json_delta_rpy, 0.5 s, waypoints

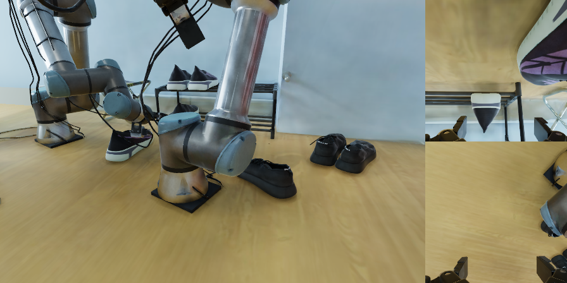R -214 -621 420, 31 -38 -87, 78 62 0, 88. L 217 -52 118, 83 37 -41, -40 92 2, 88. Camera -482 -831 426, 76 53 -38, 57 -82 -1

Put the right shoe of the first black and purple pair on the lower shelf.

{"right": {"position": {"x": 0.0, "y": -0.1, "z": 0.1}, "rotation": {"roll": -0.1, "pitch": 0.0, "yaw": 0.0}}, "left": {"position": {"x": -180.7, "y": 23.7, "z": 10.5}, "rotation": {"roll": -3.0, "pitch": 4.5, "yaw": -2.1}}}
